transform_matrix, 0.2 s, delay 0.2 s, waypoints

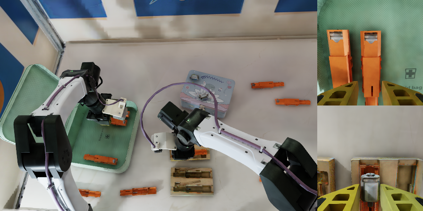R 251 32 44, -3 23 -97, 100 8 -1, 19. L 371 287 44, -4 -18 -98, -99 14 2, 24. Camera 11 7 856, 45 11 -89, 5 -99 -10
right matrix: -0.075 0.997 -0.028 0.251 0.971 0.079 0.226 0.032 0.227 -0.010 -0.974 0.044; gripper: 0.019
left matrix: -0.134 -0.990 -0.041 0.371 -0.975 0.140 -0.175 0.287 0.179 0.017 -0.984 0.044; gripper: 0.024

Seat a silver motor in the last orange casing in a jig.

right matrix: -0.072 0.997 -0.028 0.251 0.971 0.077 0.226 0.036 0.227 -0.011 -0.974 0.042; gripper: 0.013
left matrix: -0.132 -0.991 -0.037 0.361 -0.976 0.136 -0.170 0.286 0.173 0.014 -0.985 0.094; gripper: 0.041
